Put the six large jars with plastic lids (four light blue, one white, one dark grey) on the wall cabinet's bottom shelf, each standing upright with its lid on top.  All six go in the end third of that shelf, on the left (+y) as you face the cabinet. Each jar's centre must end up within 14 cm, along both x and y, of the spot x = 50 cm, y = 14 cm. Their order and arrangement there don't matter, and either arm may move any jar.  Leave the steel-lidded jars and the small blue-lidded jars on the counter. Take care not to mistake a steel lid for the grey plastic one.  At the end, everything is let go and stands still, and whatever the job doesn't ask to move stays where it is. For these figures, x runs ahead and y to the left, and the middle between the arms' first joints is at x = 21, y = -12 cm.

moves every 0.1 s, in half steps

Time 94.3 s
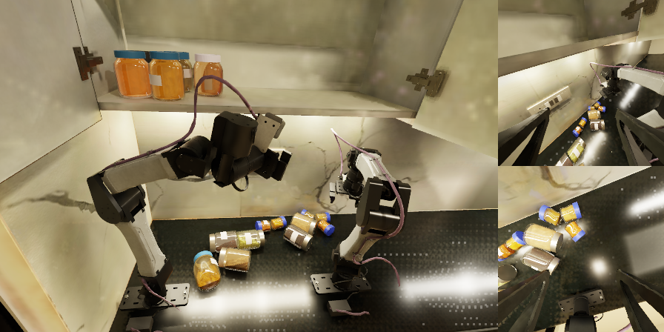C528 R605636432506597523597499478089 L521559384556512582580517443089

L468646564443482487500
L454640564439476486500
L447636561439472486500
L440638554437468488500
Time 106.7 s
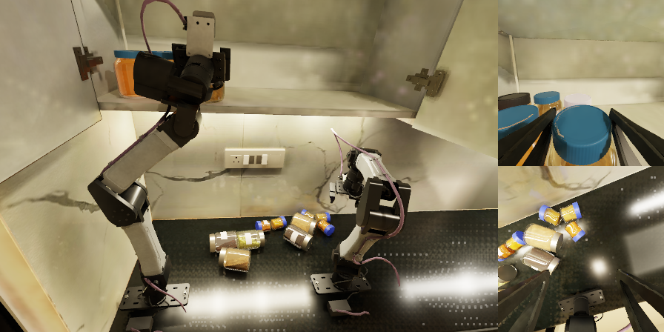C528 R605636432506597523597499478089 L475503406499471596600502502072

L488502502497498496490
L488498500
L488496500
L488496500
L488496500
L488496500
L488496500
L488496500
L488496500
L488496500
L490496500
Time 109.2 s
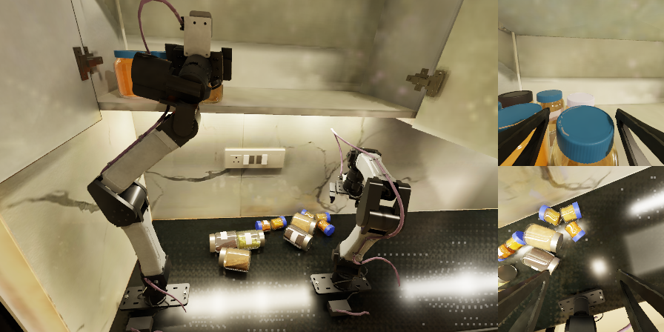C528 R605636432506597523597499478089 L473503406497472596600500503089

L489442467533502501500
L491428457543500505500
L500426439548500506500
L508428428548498508500
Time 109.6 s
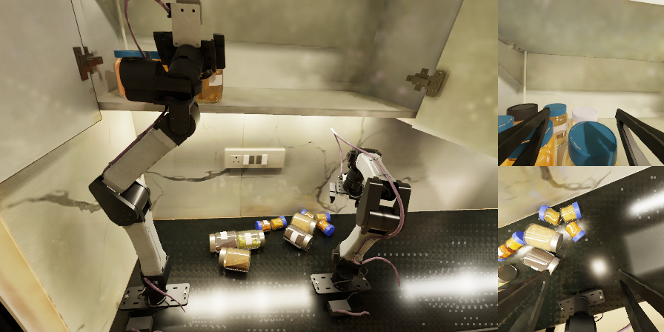C528 R605636432506597523597499478089 L470494400498456590600498501089

L512448427534502507500
L510468436521502507500
L509488454507504507500
L507502470499504506500
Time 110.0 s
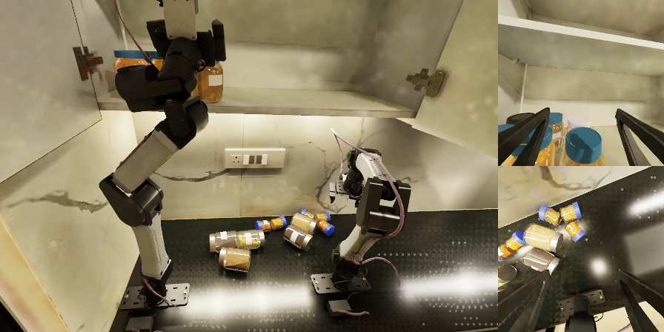C528 R605636432506597523597499478089 L471489391503449586600497495089

L507500483500500510500
L510498488504498512500
L515496491504498512500
L521498491504498512500
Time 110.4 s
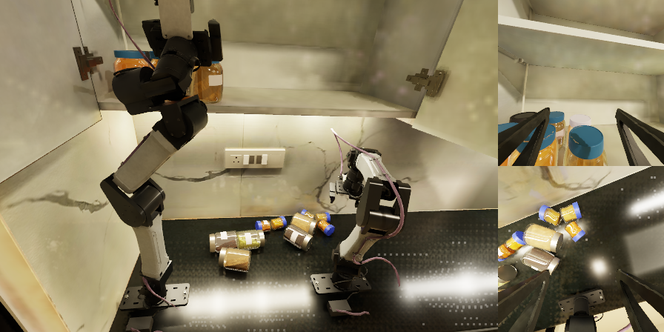C528 R605636432506597523597499478089 L470489390503450586600498495089

L519496491504498510500
L519496491506500509500
L519498491506500509500
L521498491506500509500
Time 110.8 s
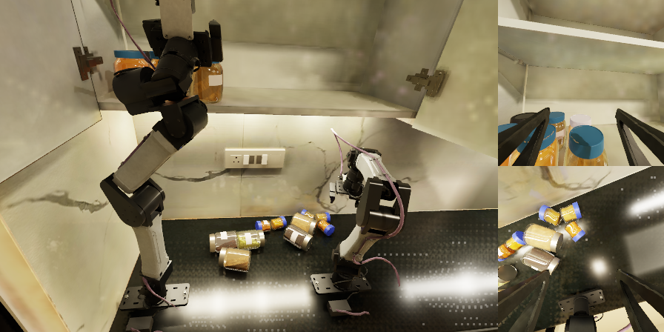C528 R605636432506597523597499478089 L471489390504449586600499495089

L517496491505500507500
L513496492503500506500
L513494492503500506500
L515496491505500505500
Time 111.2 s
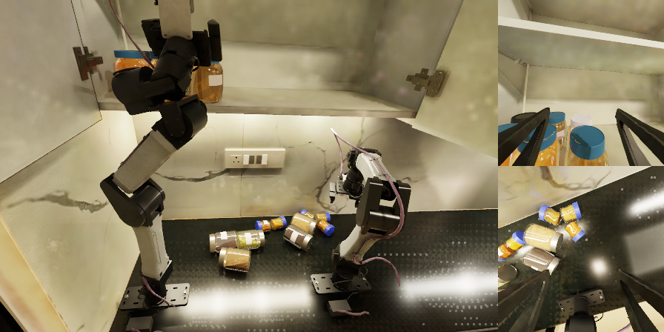C528 R605636432506597523597499478089 L470489391503450586600498495089

L519496491505500507500
L525498490506500509500
L521496491506502509500
L519496491505502507500
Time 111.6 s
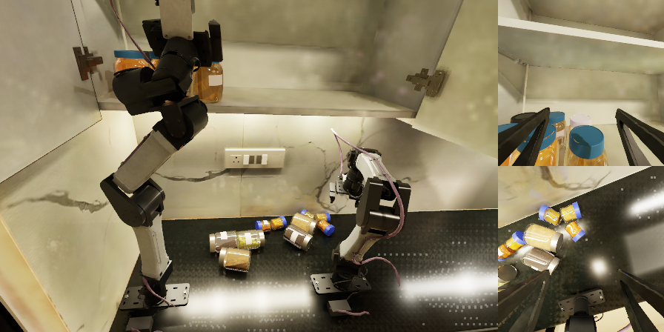C528 R605636432506597523597499478089 L471489390504449586600499495089

L519496491505502507500
L517496491505500507500
L517496491505500507500
L517494491505500507500
L517496491505502507500
L515494491505500507500
L517494491503500508500
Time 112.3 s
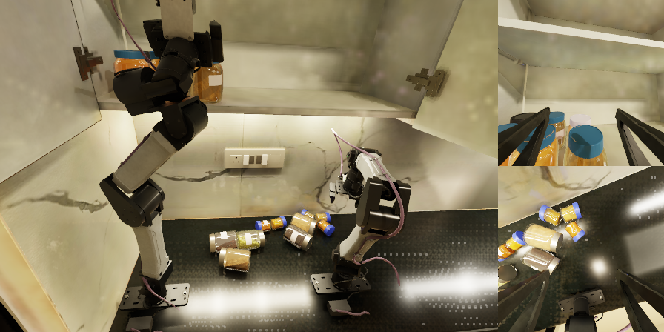C528 R605636432506597523597499478089 L471489390504449586600499495089

L515494491503500508500
L519496491505502507500
L525498490506500511500
L525498490506500509500
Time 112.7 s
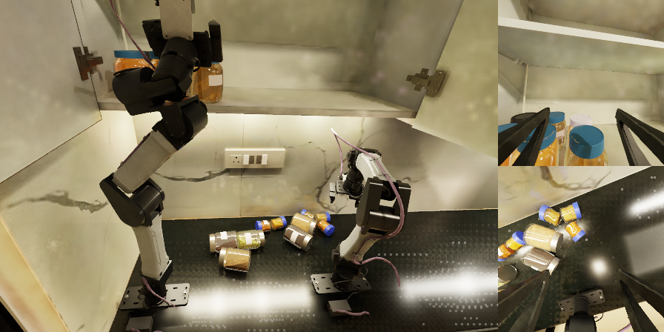C528 R605636432506597523597499478089 L471489390504449586600499495089

L519496491505500507500
L517496491505502507500
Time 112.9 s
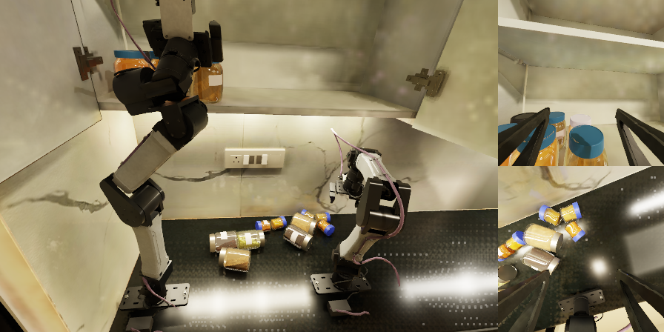C528 R605636432506597523597499478089 L471489390504449586600499495089

done
